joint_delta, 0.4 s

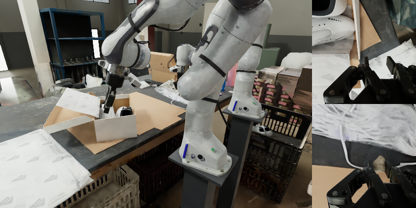R joints 17 -1 7 -156 -2 154 -65, 362 -149 84, -1 -3 -100, -100 0 1, 28. L joints 0 -29 31 -164 48 148 -64, 353 501 198, 20 28 -94, -80 59 0, 42. Camera -290 937 540, 58 -71 -39, -77 -64 1

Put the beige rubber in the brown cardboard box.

R452413424507544420439472 L500500500500500500500499
